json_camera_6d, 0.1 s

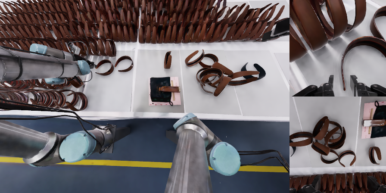R 398 -171 262, 7 -19 98, -100 -6 6, 87. L -408 -255 717, 37 -12 92, 76 62 -22, 34. Camera 644, -3 -30 -95
{"right": {"position": [0.398, -0.171, 0.262], "rotation": [-0.051, 0.979, 0.196, -0.996, -0.064, 0.059], "gripper": 0.087}, "left": {"position": [-0.408, -0.255, 0.717], "rotation": [0.542, -0.778, -0.317, 0.756, 0.617, -0.220], "gripper": 0.034}}

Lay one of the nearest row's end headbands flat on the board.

{"right": {"position": [0.398, -0.171, 0.262], "rotation": [-0.051, 0.979, 0.196, -0.996, -0.064, 0.059], "gripper": 0.087}, "left": {"position": [-0.418, -0.215, 0.668], "rotation": [0.668, -0.726, -0.164, 0.719, 0.686, -0.111], "gripper": 0.042}}
